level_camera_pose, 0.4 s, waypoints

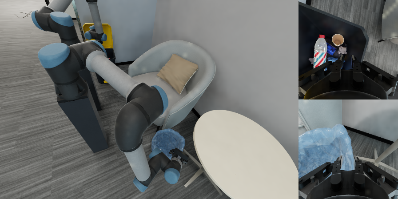R 330 889 298, 46 61 64, 83 -4 -56, 32. L -510 775 1482, 26 96 -4, 56 -18 -81, 23. Camera 1242, 8 74 67, 99 -11 0
R582722325546561564583496444032 L372694620526596496556482419023

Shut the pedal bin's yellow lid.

R583724325545562565583497445000
